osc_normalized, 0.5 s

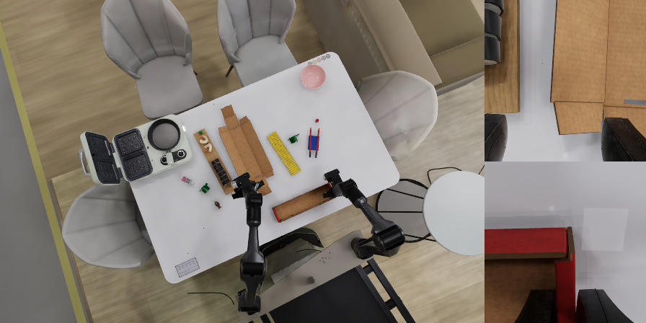R 283 -288 26, 0 0 -100, -1 -100 0, 9. L 482 96 110, 40 0 -92, 0 -100 0, 48. Camera 401 135 1497, 13 -5 -99, -42 -91 -1

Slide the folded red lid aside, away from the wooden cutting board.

[-0.034, -0.341, 0.000, 0.000, 0.000, 0.000, 1.00, 0.191, -0.056, 0.002, -0.010, -0.108, 0.002, -0.24]
